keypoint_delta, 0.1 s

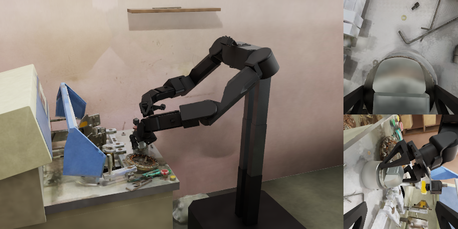R -138 686 1809, 3 34 -94, -13 -93 -34, 80. L -162 776 1659, -28 87 40, 82 0 58, 81. Camera 834, 0 34 94, 100 0 0

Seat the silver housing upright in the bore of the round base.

R502513506502508507495503499 L499509503474506469541506518
